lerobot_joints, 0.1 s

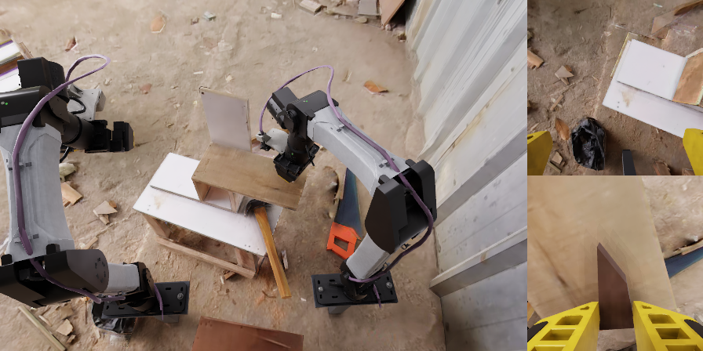R joints 29 91 84 -77 -1 -20, 260 -117 451, 7 7 -99, 76 -65 1, 24. L joints 12 76 97 -83 6 10, 271 307 582, 46 0 -89, 1 -100 1, 94. Camera -174 -24 1132, 53 -3 -85, -5 -100 0
{"right_j1.pos": 28.8, "right_j2.pos": 91.4, "right_j3.pos": 83.6, "right_j4.pos": -76.6, "right_j5.pos": -1.3, "right_j6.pos": -20.0, "right_grip.pos": 25, "left_j1.pos": 11.9, "left_j2.pos": 76.3, "left_j3.pos": 96.5, "left_j4.pos": -83.4, "left_j5.pos": 5.6, "left_j6.pos": 10.1, "left_grip.pos": 100}

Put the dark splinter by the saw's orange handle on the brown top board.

{"right_j1.pos": 29.3, "right_j2.pos": 92.8, "right_j3.pos": 81.1, "right_j4.pos": -72.8, "right_j5.pos": -1.2, "right_j6.pos": -19.0, "right_grip.pos": 39, "left_j1.pos": 11.9, "left_j2.pos": 76.3, "left_j3.pos": 96.5, "left_j4.pos": -83.4, "left_j5.pos": 5.6, "left_j6.pos": 10.1, "left_grip.pos": 100}
